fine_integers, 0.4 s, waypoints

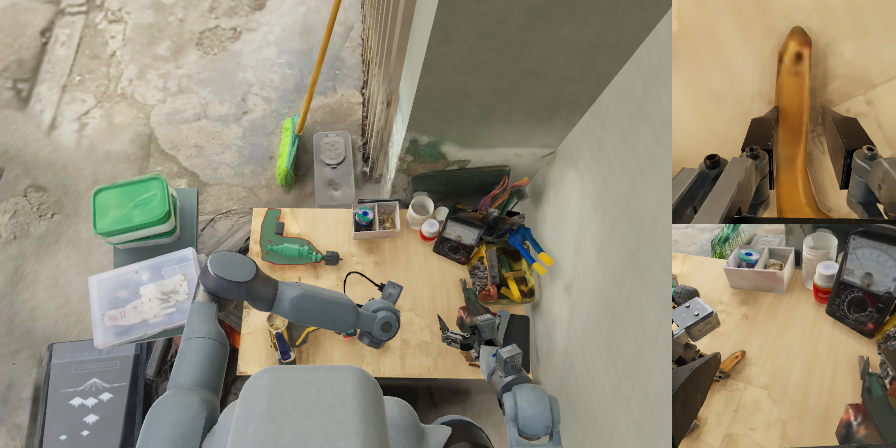R 303 -322 227, 79 24 -57, 29 -96 -1, 101. L 356 -169 18, 32 -15 -94, -45 -89 -1, 27. Camera 57 -23 1326, 39 -1 -92, -1 -100 0
30338,-32230,22664,-26339,-3839,-13833,10140,35561,-16923,1800,29366,-7019,5377,2732

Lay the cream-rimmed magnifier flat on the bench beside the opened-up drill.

30338,-32230,22663,-26339,-3839,-13833,10140,35339,-16870,1368,29403,-6930,5254,4898
